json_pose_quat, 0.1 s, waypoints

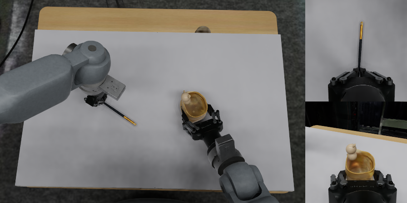R 421 -111 33, 80 32 -50, 37 -93 0, 66. L 437 161 11, 1 0 -100, -86 50 -1, 4. Camera 98 3 1115, 30 1 -96, 2 -100 0
{"right": {"position": [0.421, -0.111, 0.033], "rotation": [0.095, -0.851, -0.164, -0.490], "gripper": 0.066}, "left": {"position": [0.437, 0.161, 0.011], "rotation": [0.003, -0.499, 0.867, -0.003], "gripper": 0.004}}

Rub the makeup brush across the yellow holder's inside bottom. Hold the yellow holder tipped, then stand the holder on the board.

{"right": {"position": [0.420, -0.111, 0.032], "rotation": [0.094, -0.852, -0.164, -0.488], "gripper": 0.026}, "left": {"position": [0.432, 0.160, 0.008], "rotation": [0.000, -0.498, 0.867, -0.001], "gripper": 0.000}}
